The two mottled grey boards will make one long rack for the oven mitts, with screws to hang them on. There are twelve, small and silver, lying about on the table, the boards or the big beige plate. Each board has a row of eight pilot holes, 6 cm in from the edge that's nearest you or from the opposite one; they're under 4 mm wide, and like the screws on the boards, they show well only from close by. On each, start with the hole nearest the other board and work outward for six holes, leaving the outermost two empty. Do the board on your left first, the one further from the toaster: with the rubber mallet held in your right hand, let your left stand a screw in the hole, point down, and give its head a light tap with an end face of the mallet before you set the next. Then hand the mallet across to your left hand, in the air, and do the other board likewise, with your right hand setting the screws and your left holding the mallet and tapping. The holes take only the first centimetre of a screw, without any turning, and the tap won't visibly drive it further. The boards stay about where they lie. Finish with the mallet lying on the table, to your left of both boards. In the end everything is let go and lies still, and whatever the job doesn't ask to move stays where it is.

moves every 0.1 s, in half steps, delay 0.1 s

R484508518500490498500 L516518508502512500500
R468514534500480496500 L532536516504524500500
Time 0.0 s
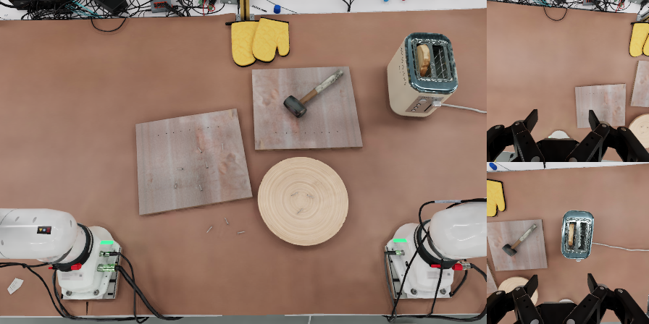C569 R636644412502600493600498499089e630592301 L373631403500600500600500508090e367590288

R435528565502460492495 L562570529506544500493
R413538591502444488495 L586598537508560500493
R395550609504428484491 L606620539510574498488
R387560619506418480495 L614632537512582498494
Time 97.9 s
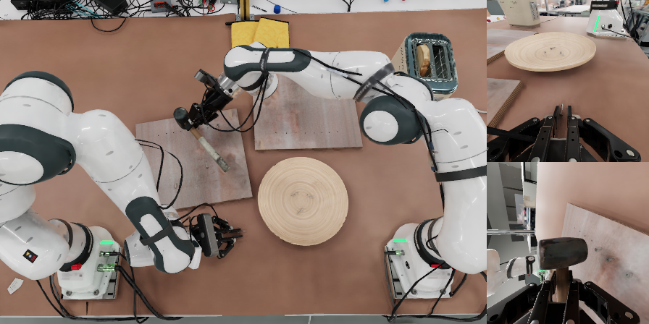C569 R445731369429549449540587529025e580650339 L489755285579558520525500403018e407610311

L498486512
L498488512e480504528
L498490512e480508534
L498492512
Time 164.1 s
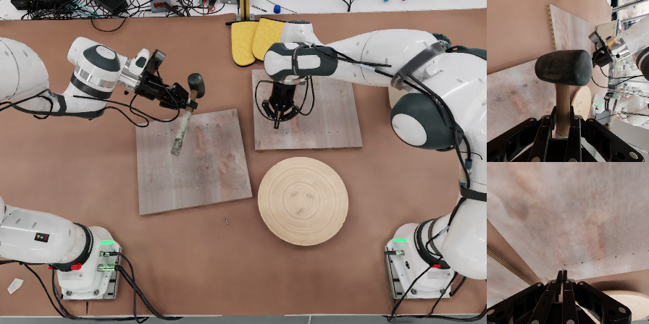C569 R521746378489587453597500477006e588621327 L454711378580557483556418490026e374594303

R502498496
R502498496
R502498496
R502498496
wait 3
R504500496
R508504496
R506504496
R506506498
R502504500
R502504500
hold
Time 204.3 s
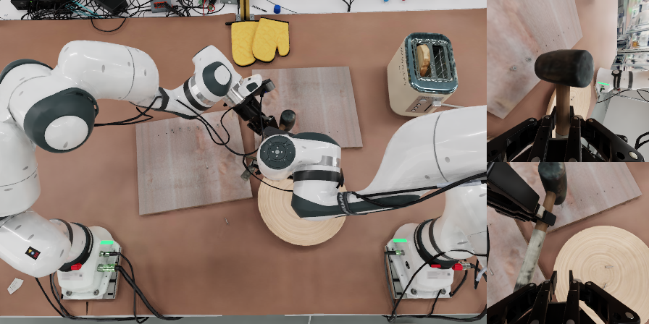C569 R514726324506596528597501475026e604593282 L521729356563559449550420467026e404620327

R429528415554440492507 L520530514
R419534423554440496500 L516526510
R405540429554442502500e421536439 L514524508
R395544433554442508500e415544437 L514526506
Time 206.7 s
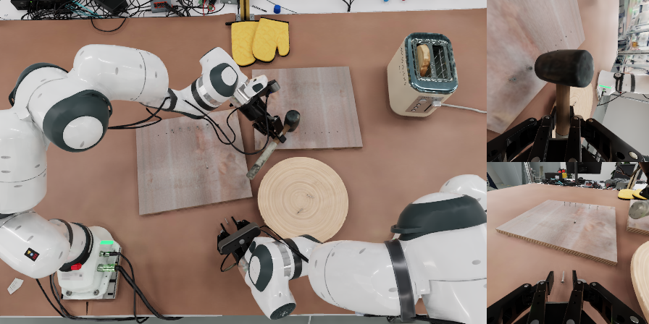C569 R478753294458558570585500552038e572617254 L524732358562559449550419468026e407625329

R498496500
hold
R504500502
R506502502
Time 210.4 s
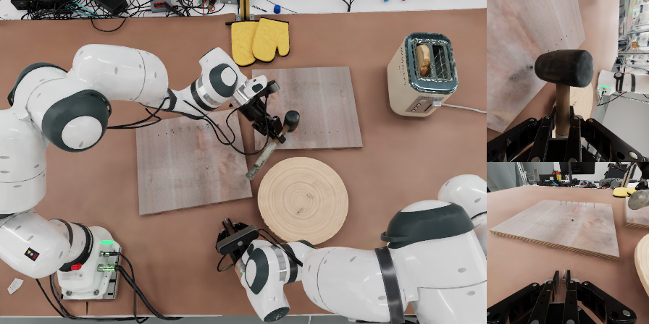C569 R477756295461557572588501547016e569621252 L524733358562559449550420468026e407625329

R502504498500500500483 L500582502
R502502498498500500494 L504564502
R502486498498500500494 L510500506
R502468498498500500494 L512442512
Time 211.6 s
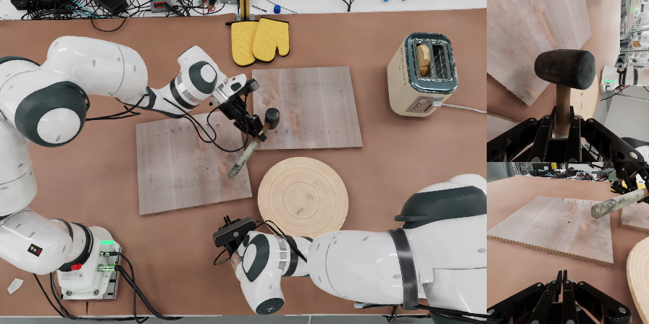C569 R479749299470569566591499542006e574613261 L503732359562560450550420466026e397616327

R571414565450520482494 L436476483
R575418563448522484494 L468480486
R581422561446524486494 L490480490
R583426561446526486494 L500482492
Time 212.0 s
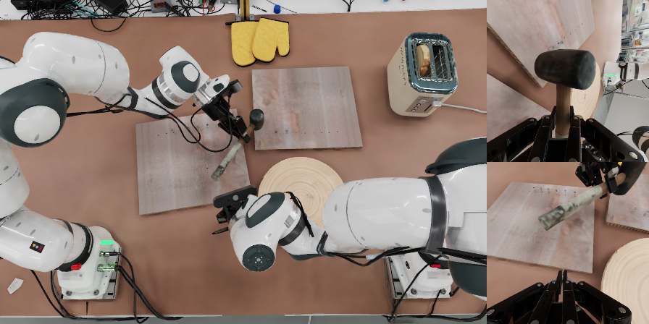C569 R487741311485587548595500530006e582604274 L495731357562560450550420466026e393611324

R587432563444530487494 L502484498
R589434565444534489494 L500490500
R595440569444540491494 L500494500
R597442569442544493494
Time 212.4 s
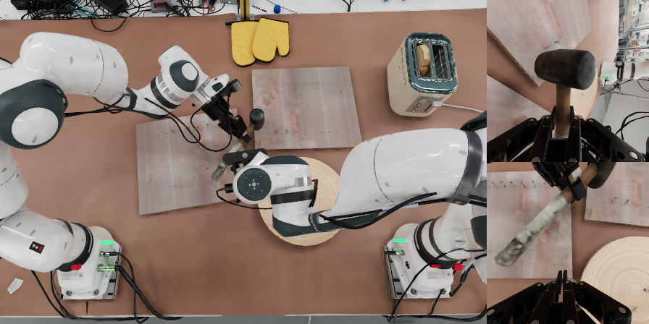C569 R497734324496598521599501511006e591599284 L495729357563559450549420467026e393610323

R597448571442550497494
R593450573444554501494
R589456577446560508494
R587462579448564510494
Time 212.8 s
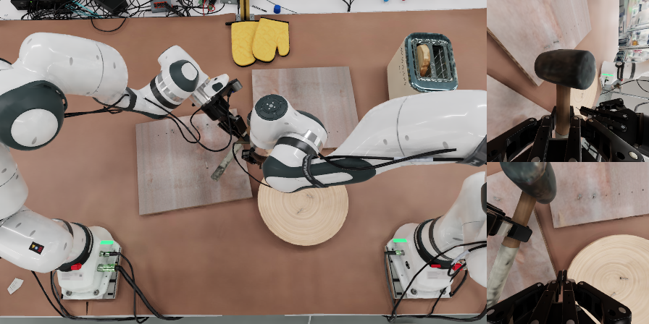C569 R510730339497600493598501481006e597597291 L495728357563560450549420467026e393610323

R589472583454570514494
R587478583456574518494
R583486581462578520494
R581496579468580520494
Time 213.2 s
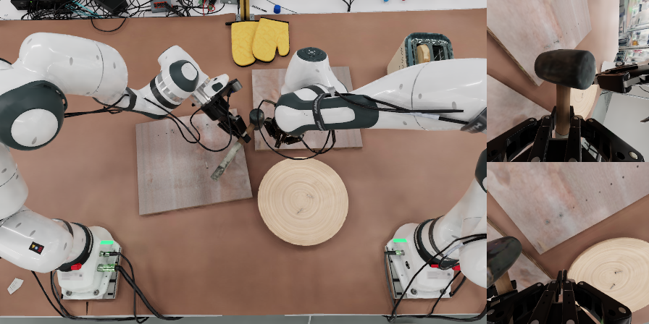C569 R524729357481595476582502443006e601597298 L495729357563560450549420467026e393610323

R575508571474578520494
R567514563480574518494
R556520553486566514494
R546522544490560512494
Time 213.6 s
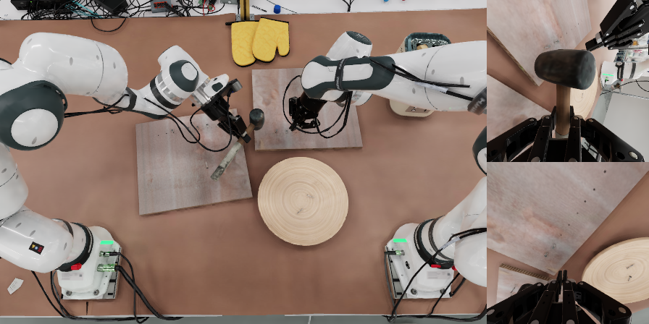C569 R536732371462590479551502414006e604597302 L495729357563560450549420467026e393610323

R532528528492546510494
R520532518492536508494
R508538504494522506494
R500544496496512504494
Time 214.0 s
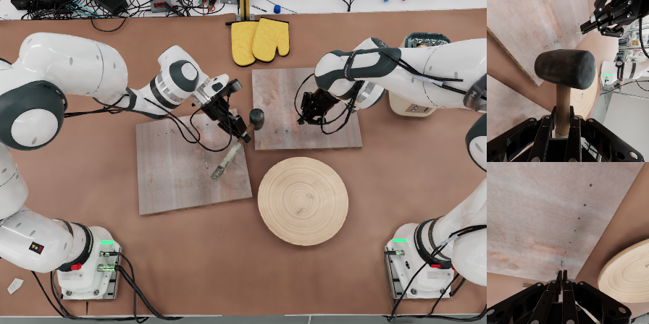C569 R542738378454588487529501404006e603599305 L495729357563560450549420467026e393610323

R492542488
R488540486e484516522
R484526486e490512518
R482516490498496504494
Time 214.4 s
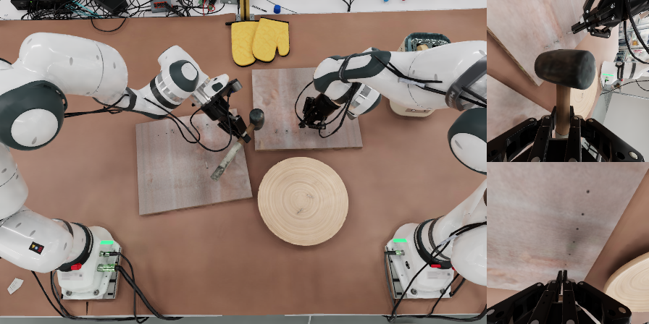C569 R543746377455589488526500404006e599601308 L495729357563560450549420467026e393610323

R480500492498496506494
R480490494498496506494
R478486492498496506494
R478484492498494506494
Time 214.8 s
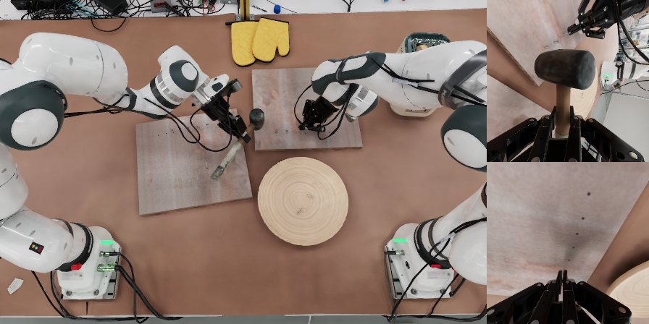C569 R544748378455589488526500403006e598602310 L495729357563560450549420467026e393610323

R478484490498494506494
R478486488498494506494
R482486488498496506494
R488488490
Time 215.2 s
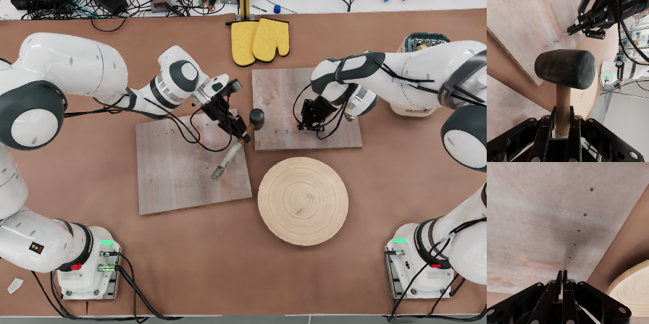C569 R541747377454588487528500404006e598602310 L495729357563560450549420467026e393610323

R494490494
R498492496
R500492498
R502492498
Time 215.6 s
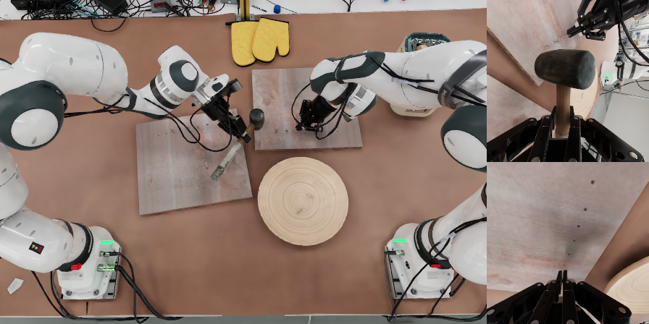C569 R541747377453587486528500404006e598602310 L495729357563560450549420467026e393610323

R500494498
R500494496
R500496496
R502498496
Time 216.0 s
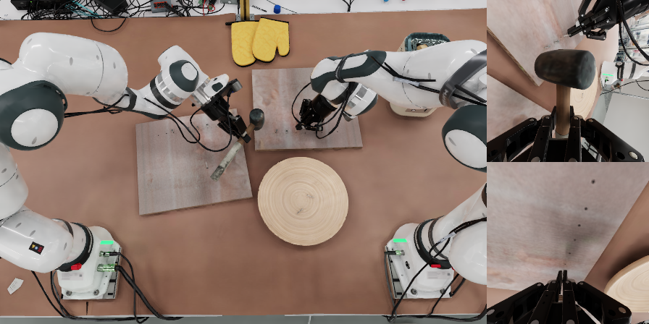C569 R540746377453587486528500404006e599602309 L495729357563560450549420467026e393610323

R504500494
R504502494
R504502494
R502500496
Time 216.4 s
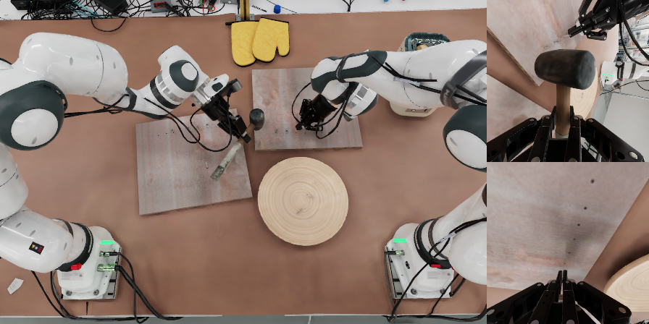C569 R541746377453587486528500404006e599602309 L495729357563560450549420467026e393610323

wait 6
R500506502
R500510502
R500512502
R500516504
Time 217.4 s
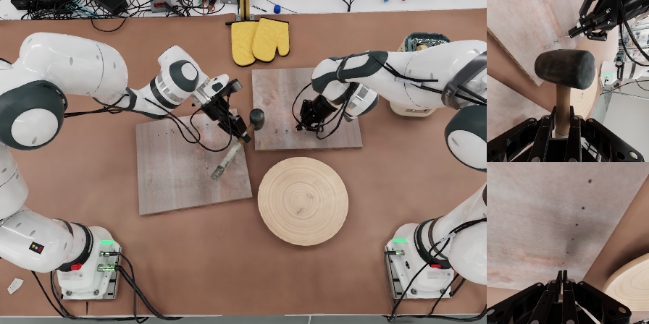C569 R541746376453587486528500404006e599602309 L495729357563559450549420467026e393610323

R500516504
R500516506
R500516506
R502516508
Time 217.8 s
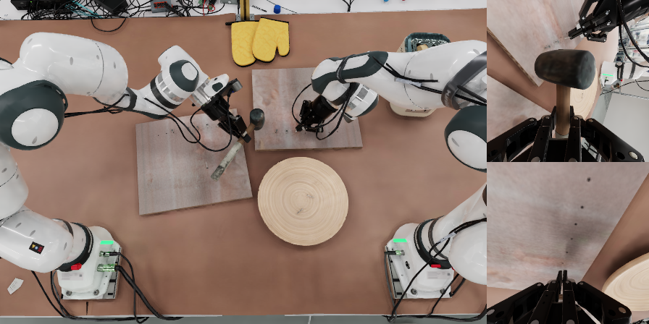C569 R540746376452587486528500404006e599602309 L495729357563559450549420467026e393610323

R502518508
R502518508
R502518508
R502516508
R498512508
R496506508
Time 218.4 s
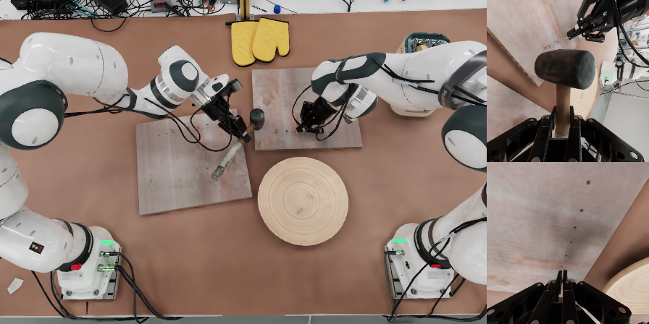C569 R541748375453587486528500404006e598603310 L495729357563559450549420467026e393610323

R494502508
R496500506
R498498504
hold
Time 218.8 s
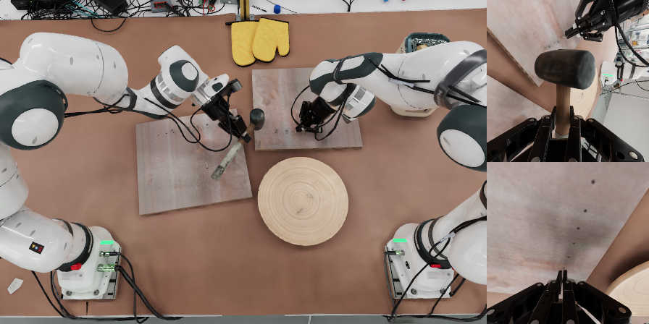C569 R541749377453587486528500404006e597603310 L495729357563559450549420467026e393610323

R500500498
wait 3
R500502498
hold
R502502498
R502502498
R500502498
hold
R500502498
hold
R500502500
R500504500
R500504500
R500504500
R502508500
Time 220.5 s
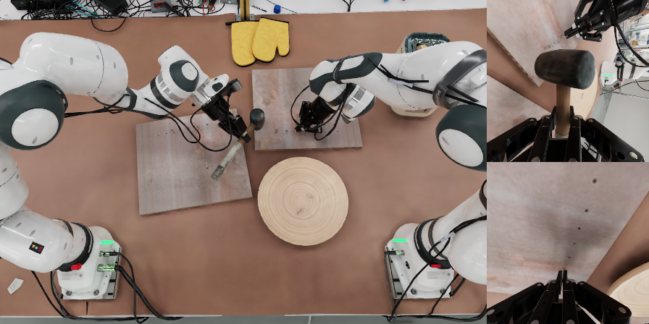C569 R540749377453587486528500404006e597604311 L495729357563559450549420467026e393610323

R502510500
R502512500
R502516498
R502518498
R502520498
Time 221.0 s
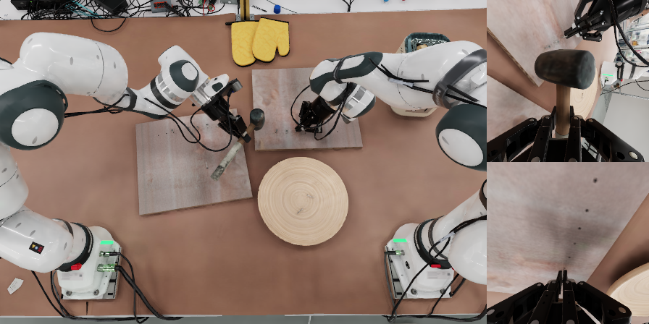C569 R540749377452587487528501404006e597604311 L495729357563559450549420467026e393610323

R502520498
R502520498
R502520498
R502520498
R502520498
R502520498
R502520498
R502520498
R502520498
R502520498
R502520498
R502520498
R504520498
R504510498
R504500496
R504492496
R504486496
R504482496
R506476496
R506478496
R506478496
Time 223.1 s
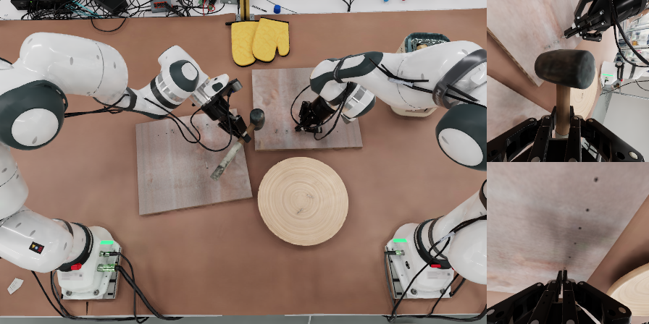C569 R540749377452587487528501404006e597604311 L495729357563559450549420467026e393610323

R504478496
R504478496
R504478496
R504478496
R502480498
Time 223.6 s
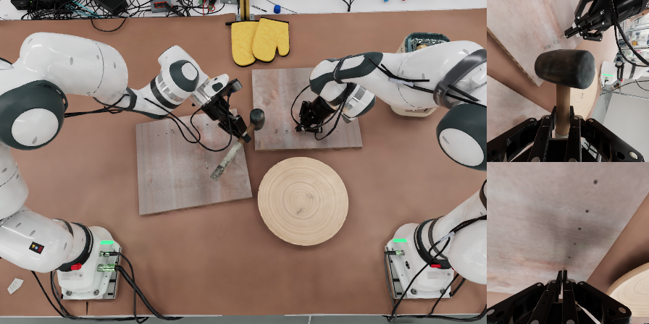C569 R541748377453587486529500404006e598603310 L495729357563559450549420467026e393610323

R502484496
R502492492
R504498490
R504504492
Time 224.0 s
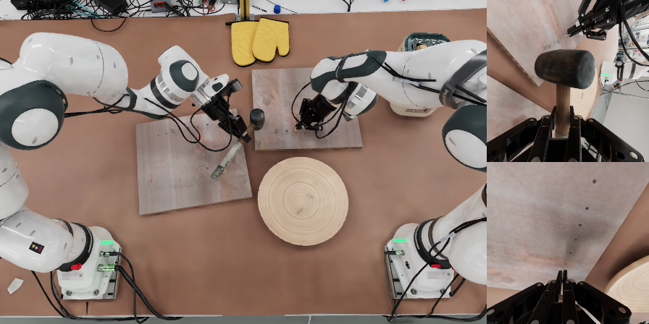C569 R541746377453587487528500404006e599602309 L495729357563559450549420467026e393610323

R502504496
hold
hold
R498500504
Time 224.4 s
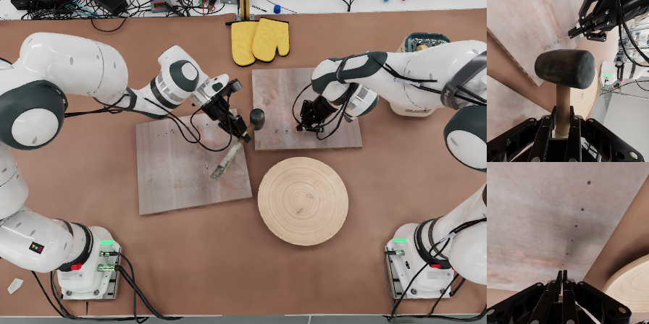C569 R541746376453587486528500404006e599602309 L495729357563559450549420467026e393610323

R498500504
R498500504
R498500504
R498500504
R498500504
R498500504
R500504504
R500508502
R500510502
R500512502
R500514502
R500514502
R500514502
R500514502
R500516502
R500516502
R500514502
R498510504
R496506506
R494502506
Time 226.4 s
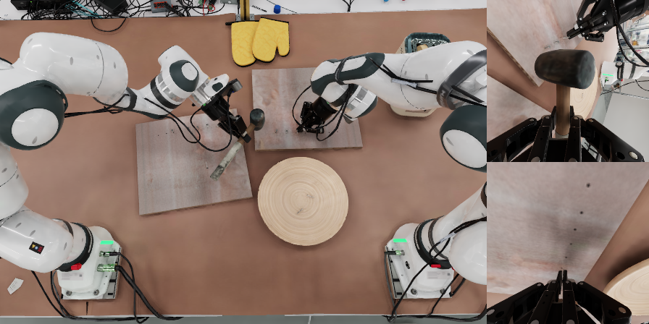C569 R542748376454587486529499404006e598603310 L495729357563559450549420467026e393610323

R496500506
hold
hold
hold
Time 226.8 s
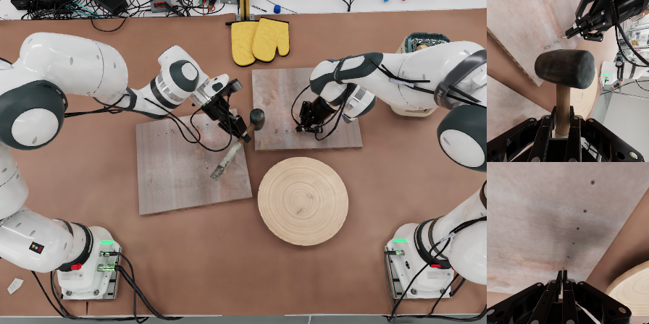C569 R541748376453587486528500404006e597603310 L495729357563559450549420467026e393610323

R502500500
R502502498
hold
hold
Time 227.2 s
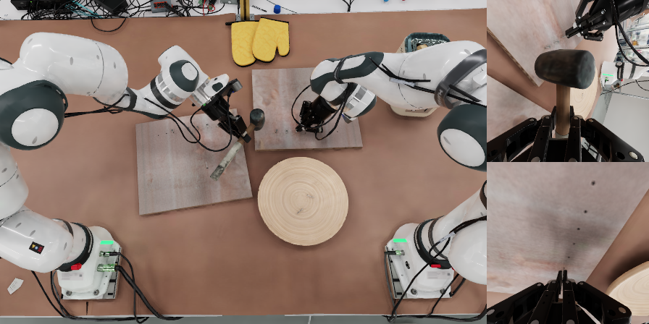C569 R541749377453587486528500404006e597603311 L495729357563559450549420467026e393610323

hold
R502504498
R502504498
R502504498
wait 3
R500500500
R500502500
hold
hold
R500504500
R500506500
R500508500
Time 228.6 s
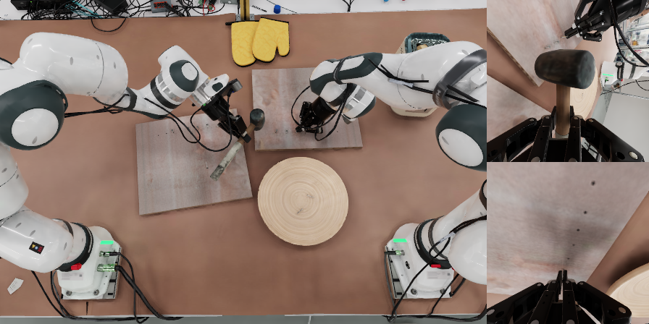C569 R541749376453587486528500404006e597604311 L495729357563559450549420467026e393610323

R500510500
R500510500
R500512500
R500512500
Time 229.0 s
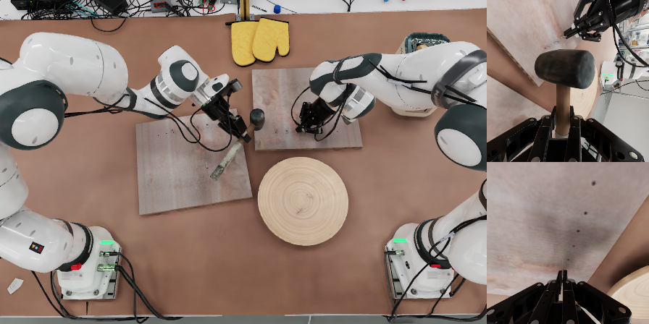C569 R541750376453587487528501404006e597604311 L495729357563559450549420467026e393610323

R500512500
R500510500
R500508500
R500506500
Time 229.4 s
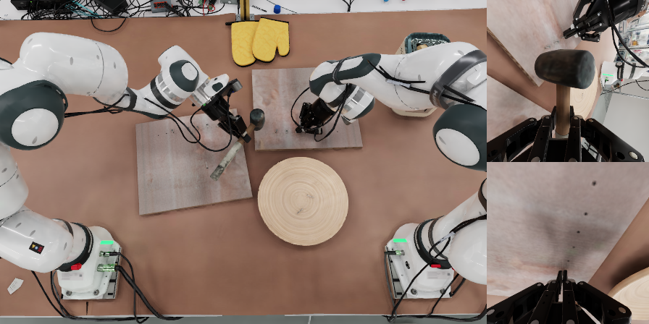C569 R541751376453587487528501404006e596604311 L495729357563559450549420467026e393610323

R500506500
R500506500
R500504500
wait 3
R500498500
R500494500
R500492500500500498514
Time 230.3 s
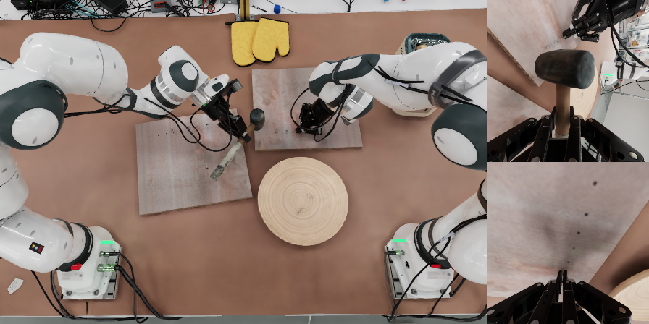C569 R541751376453587487528500404006e596605312 L495729357563559450549420467026e393610323

R500490500500500498512
R500474500500500498512
R500458500
R500440500
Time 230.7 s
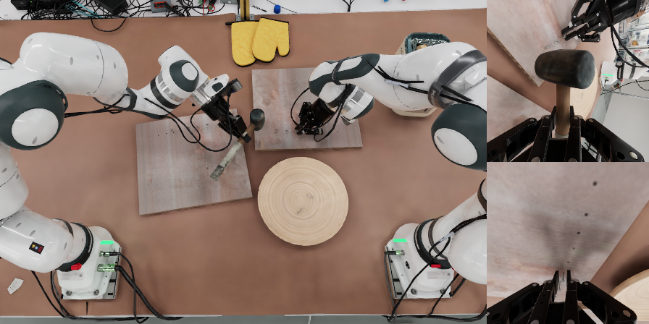C569 R541751377453587486529500404018e596604311 L495729357563559450549420467026e393610323

R500422498
R510418496500510498500 L518500502498504500490
R522422492502516496500 L538502504498510500490
R556428485508536484508 L574502509498516502490
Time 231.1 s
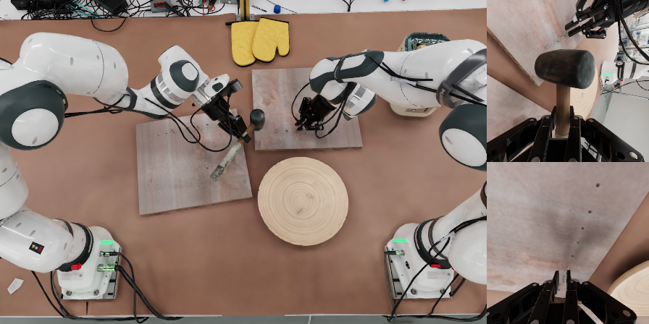C569 R541745379454588488526501404018e599602309 L496729356562560449550420466026e394611324

R586434481512552474508 L608504515496522500490
R606436475514564466515 L634510519492526500490
R580442467510550478507 L608516521492518498490
R574446467508546482507 L612522525492520498490
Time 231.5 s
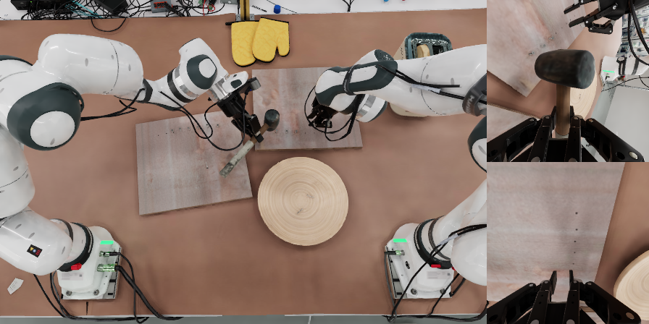C569 R554740381469595504501505400034e606597302 L510727356554562443548421461026e400617326

R560454473506538486500 L574524525494514498490
R564458481506542484500 L574522525494516498490
R560458481506544484500 L580520525494516500490
R540464480506532492500 L572522521494516500490
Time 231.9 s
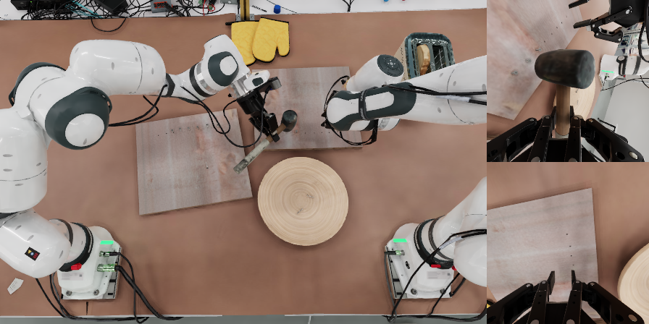C569 R565737380483598512483509402034e613593298 L520729358550561438545421458026e408628331

R520466478504520500500 L564526519494512498490
R506470482504510506500 L544526516496508498490
R500474486504506506500 L524522514496504498490
R498476488504504506500 L510514514
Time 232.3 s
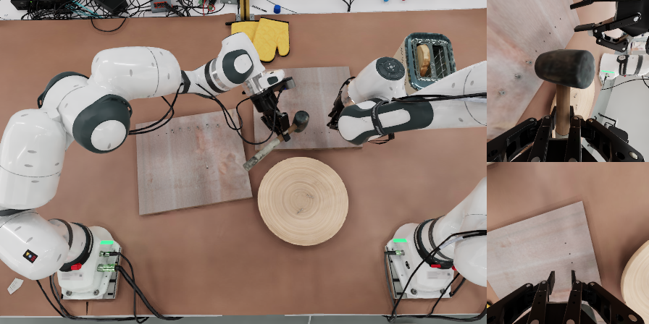C569 R567736379486598514477510403034e617592296 L528732359547561436543421457026e413637333

R498476488502504506500 L502506512
R498476488502504506500 L500504510
R496478488502504506500 L500504506
R496480490502502506500 L500506504
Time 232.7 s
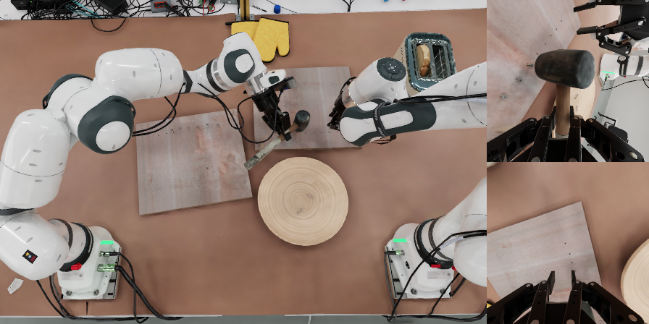C569 R567735378485598515475511404034e618592295 L528732360547560435543421457026e414639333

R496486492 L502508502
R496492496 L502506502
hold
R496504502
